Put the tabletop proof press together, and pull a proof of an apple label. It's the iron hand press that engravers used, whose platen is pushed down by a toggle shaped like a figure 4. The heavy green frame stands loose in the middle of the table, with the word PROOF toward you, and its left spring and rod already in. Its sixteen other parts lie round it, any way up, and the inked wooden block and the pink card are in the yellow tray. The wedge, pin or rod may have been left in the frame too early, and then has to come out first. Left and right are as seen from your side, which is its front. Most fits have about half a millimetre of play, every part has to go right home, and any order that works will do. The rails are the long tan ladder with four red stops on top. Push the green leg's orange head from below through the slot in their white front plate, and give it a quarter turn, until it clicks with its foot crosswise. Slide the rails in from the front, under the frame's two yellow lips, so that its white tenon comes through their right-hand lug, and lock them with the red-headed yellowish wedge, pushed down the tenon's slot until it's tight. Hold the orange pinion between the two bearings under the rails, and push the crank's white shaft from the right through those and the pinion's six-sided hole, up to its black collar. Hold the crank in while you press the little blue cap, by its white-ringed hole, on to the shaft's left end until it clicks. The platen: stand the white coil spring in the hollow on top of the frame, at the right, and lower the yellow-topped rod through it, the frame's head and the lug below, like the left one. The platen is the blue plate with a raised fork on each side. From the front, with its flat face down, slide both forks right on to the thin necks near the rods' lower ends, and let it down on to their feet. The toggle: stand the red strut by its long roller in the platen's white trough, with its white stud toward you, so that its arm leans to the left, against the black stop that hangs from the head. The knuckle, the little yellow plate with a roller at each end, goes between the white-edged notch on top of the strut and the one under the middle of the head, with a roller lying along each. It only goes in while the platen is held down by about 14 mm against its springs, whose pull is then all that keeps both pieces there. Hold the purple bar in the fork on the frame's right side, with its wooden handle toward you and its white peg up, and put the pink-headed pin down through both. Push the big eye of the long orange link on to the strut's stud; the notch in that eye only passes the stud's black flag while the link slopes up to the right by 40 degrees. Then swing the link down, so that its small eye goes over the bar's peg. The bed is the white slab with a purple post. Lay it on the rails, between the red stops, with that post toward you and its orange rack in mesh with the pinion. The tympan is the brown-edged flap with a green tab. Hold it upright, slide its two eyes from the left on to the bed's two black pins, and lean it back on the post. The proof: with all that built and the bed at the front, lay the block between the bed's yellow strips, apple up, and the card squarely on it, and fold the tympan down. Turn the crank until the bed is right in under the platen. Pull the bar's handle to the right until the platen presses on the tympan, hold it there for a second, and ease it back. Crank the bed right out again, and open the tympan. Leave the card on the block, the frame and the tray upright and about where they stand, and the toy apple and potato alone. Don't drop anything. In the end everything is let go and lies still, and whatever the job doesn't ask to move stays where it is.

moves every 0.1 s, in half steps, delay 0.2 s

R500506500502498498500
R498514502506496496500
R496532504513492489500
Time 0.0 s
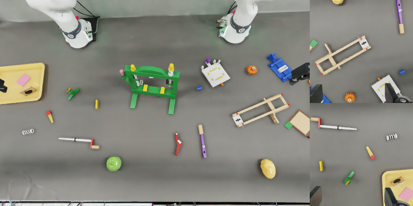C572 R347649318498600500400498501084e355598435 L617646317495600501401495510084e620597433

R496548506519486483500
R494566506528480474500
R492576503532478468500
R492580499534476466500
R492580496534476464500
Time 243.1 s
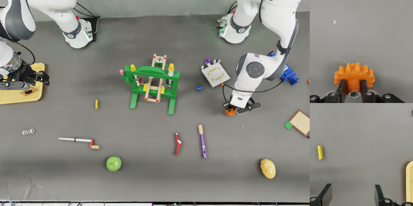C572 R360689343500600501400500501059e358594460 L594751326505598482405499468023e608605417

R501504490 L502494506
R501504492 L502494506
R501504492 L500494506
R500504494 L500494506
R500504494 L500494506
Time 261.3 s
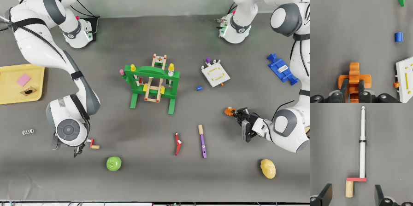C572 R400730283474596503508499600059e378636391 L597752323454566559477427565014e632644384

R500556498498502502477 L490430527498506498490
R498554496498502502493 L481420547496512496490
R499538492 L481436549498510496490
R497524490 L476448565494516494490
R497512488498504504500 L473462572490520493490
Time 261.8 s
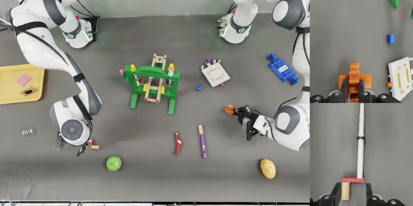C572 R400737285475597503507499600034e378637390 L595744324455568558479429567014e631637387

R497508488496504504500 L469472582489522491490
R497506488496504504500 L464474588487526489490
R497506488496504504500 L464472592485528489490
R497506490498504504500 L464468592483528489490
R499506490 L480474569485522489490
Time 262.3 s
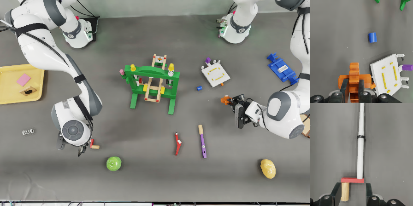C572 R400738285475597503507499600034e378638390 L588737337462571560486432572014e627624395

R501504490 L480474567485522491490
R503502490 L480474567483524491490
R503500492 L473472572482526493490
R502498496 L479476555484522493490
L476472557484524493490
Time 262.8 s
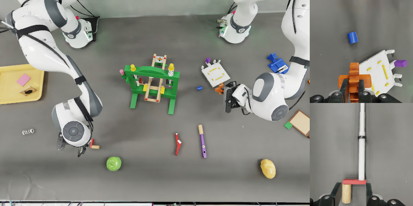C572 R400740284474597503509500600034e378639389 L580732351473577558495439579014e621611407

R496496502 L472470556482526493490
R494496504 L466468564480528493490
R494498504 L475474547484522493490
R496498504 L473470548482524493490
R498498502 L469468548480528495490
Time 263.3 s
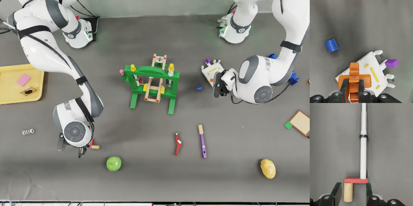C572 R400739283474596502509500600034e379640389 L573728363483582555506445583014e617604418

L463466550480530497490
L454464555478534497490
L448460557476538496490
L453462547478534497490
L449462545476536496490
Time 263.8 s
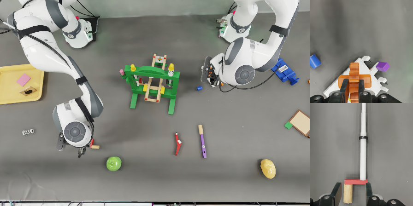C572 R400739283473596503508500600034e379640389 L565724375494587550520452586014e612598431

L445462541476538498490
L454468527480532499490
L446468525478536499490
L438468522476542500490
L451472511482532501490
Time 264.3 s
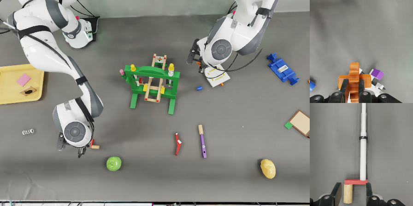C572 R400739283473596503508500600034e379640389 L554720385504592540538462584014e608595443

L441472510482536503490
L435470506480540503490
L422472499478546505490
L410472498476550504490
L402472490476550504490
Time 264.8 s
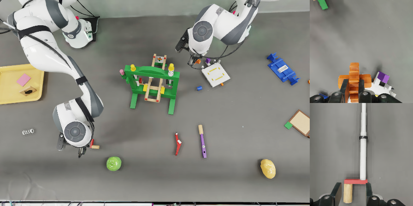C572 R400739283473596503508500600034e379640389 L544718390512595528558471576014e606594450

L399474484478552505490
L395480473480552507490
L392488467484552507490
L388498461488550507490
L386504457490550507490
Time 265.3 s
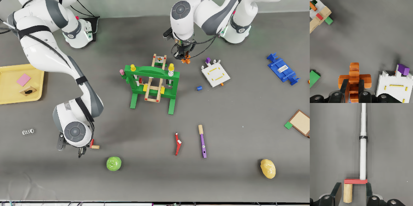C572 R400739283473596503508500600034e379640389 L531716391517598507580482557014e604595451

L383510453489550509490
L383512449489550509490
L385514449489550509490
L387514449489550509490
L412508458494534508490
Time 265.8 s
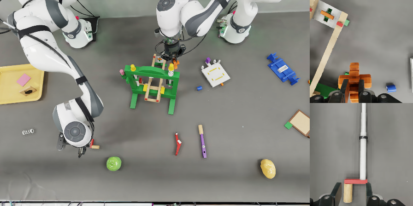C572 R400739283473596502508500600034e379640389 L515718385514599491595489528014e600597442

L418508459494530506490
L427506457494530506490
L427504457492530505490
L440502464496520506490
L446504465496516506490
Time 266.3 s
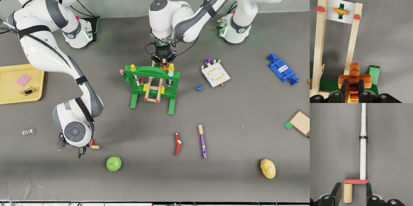C572 R400739283473596502508500600034e379640389 L503721380507598483600493504014e596600433

L450502465496514504490
L454502463494514504490
L454502465496512504490
L456502467496512504490
L462500470496508504490
